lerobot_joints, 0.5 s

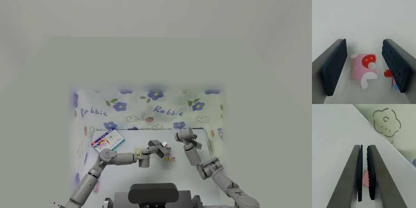R joints -46 96 65 -83 -33 120 46, 521 -353 110, 27 -60 -75, -71 -65 26, 4. L joints 1 113 -155 56 114 32 -53, 545 -132 20, 47 -55 -69, -77 -64 -1, 39. Camera -101 11 1239, 68 -4 -74, -3 -100 2
{"right_j1.pos": -45.9, "right_j2.pos": 96.2, "right_j3.pos": 65.1, "right_j4.pos": -82.9, "right_j5.pos": -33.1, "right_j6.pos": 120.1, "right_j7.pos": 46.4, "right_grip.pos": 5, "left_j1.pos": 1.0, "left_j2.pos": 113.1, "left_j3.pos": -154.6, "left_j4.pos": 55.9, "left_j5.pos": 114.4, "left_j6.pos": 32.0, "left_j7.pos": -53.0, "left_grip.pos": 42}

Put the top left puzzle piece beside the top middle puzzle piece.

{"right_j1.pos": -45.9, "right_j2.pos": 96.2, "right_j3.pos": 65.1, "right_j4.pos": -82.9, "right_j5.pos": -33.1, "right_j6.pos": 120.1, "right_j7.pos": 46.4, "right_grip.pos": 4, "left_j1.pos": 0.1, "left_j2.pos": 112.6, "left_j3.pos": -155.4, "left_j4.pos": 57.5, "left_j5.pos": 115.1, "left_j6.pos": 33.1, "left_j7.pos": -53.8, "left_grip.pos": 44}
